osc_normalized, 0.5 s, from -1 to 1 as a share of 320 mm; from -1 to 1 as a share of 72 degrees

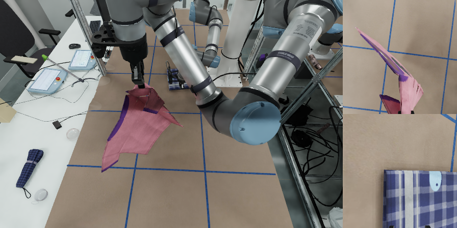R 352 165 75, 9 -51 -86, 13 -85 51, 44. L 497 700 587, 0 0 -100, 10 -99 0, 12. Camera 379 1116 1001, 3 -58 -81, -100 -3 -1

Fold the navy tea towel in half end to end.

[-0.003, -0.008, 0.054, 0.000, 0.000, 0.000, 0.00, 0.037, -0.114, -0.001, -0.012, 0.000, 0.001, 1.00]
